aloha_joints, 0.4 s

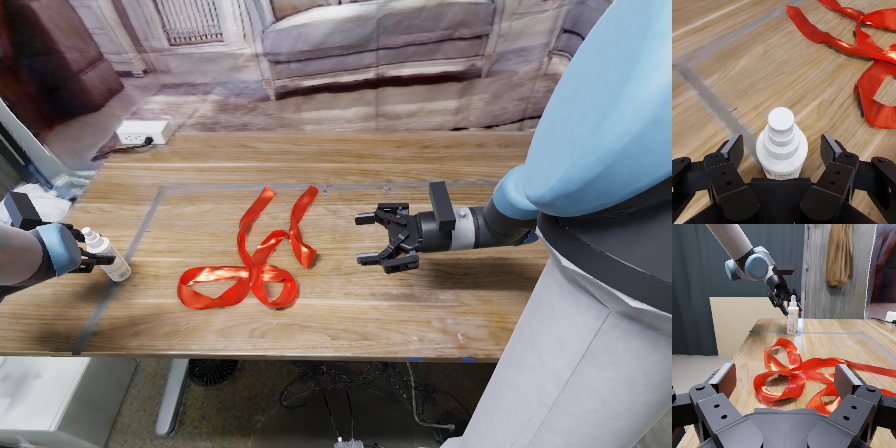R joints -200 -71 120 -71 -21 -159, 452 -23 153, 0 99 -14, 100 0 0, 85. L joints -149 -67 120 -157 -133 71, 481 499 93, 50 -50 -71, -71 -71 0, 69. Camera 37 10 654, 67 1 -74, 1 -100 -1
[-2.594, -1.164, 2.094, -2.735, -2.325, 1.240, 0.81, -3.482, -1.248, 2.091, -1.231, -0.369, -2.781, 1.00]

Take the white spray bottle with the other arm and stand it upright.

[-2.562, -1.206, 2.089, -2.657, -2.332, 1.283, 1.00, -3.482, -1.248, 2.091, -1.231, -0.369, -2.781, 1.00]
